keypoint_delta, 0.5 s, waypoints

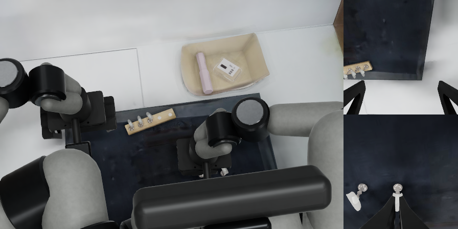R 63 1032 373, 1 100 -1, -100 0 -8, 4. L -172 931 417, 1 100 1, -99 1 -15, 89. Camera 1060, 0 90 44, 100 0 0

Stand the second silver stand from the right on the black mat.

R499499501513500502484500500 L484499497500500500500501500
